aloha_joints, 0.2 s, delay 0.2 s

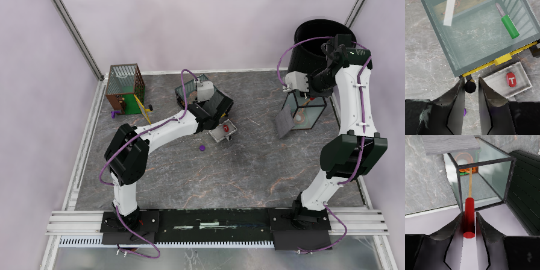R joints -8 101 111 -82 -13 -100, 377 -358 263, 33 19 -92, 94 2 34, 14. L joints -48 110 86 -29 -43 -42, 388 27 149, 80 13 -59, 16 -99 -1, 15. Camera -176 1 949, 50 4 -86, 0 -100 -4
[-0.832, 1.922, 1.500, -0.503, -0.746, -0.726, 0.18, -0.148, 1.770, 1.939, -1.436, -0.227, -1.738, 0.16]

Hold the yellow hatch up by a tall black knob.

[-0.834, 1.901, 1.552, -0.565, -0.752, -0.722, 0.00, -0.147, 1.770, 1.939, -1.436, -0.229, -1.738, 0.00]
